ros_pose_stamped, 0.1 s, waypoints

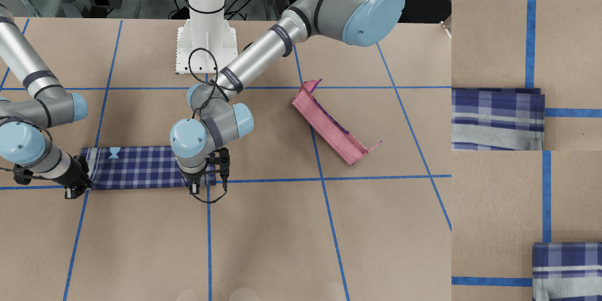R 608 -388 45, -1 -1 -100, -100 2 1, 11. L 608 -49 44, 0 0 -100, 100 -1 0, 12. Camera 851 -5 809, -41 7 -91, 5 100 5
right_pose: {position: {x: 0.6075, y: -0.3877, z: 0.0450}, orientation: {x: 0.700, y: -0.714, z: -0.001, w: 0.004}}
right_gripper: {position: 0.0114}
left_pose: {position: {x: 0.6080, y: -0.0487, z: 0.0436}, orientation: {x: -0.711, y: -0.703, z: 0.002, w: 0.001}}
left_gripper: {position: 0.0118}

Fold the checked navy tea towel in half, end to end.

right_pose: {position: {x: 0.6096, y: -0.3857, z: 0.0307}, orientation: {x: 0.701, y: -0.713, z: -0.001, w: 0.004}}
right_gripper: {position: 0.0302}
left_pose: {position: {x: 0.6099, y: -0.0489, z: 0.0294}, orientation: {x: -0.712, y: -0.702, z: 0.002, w: 0.001}}
left_gripper: {position: 0.0298}
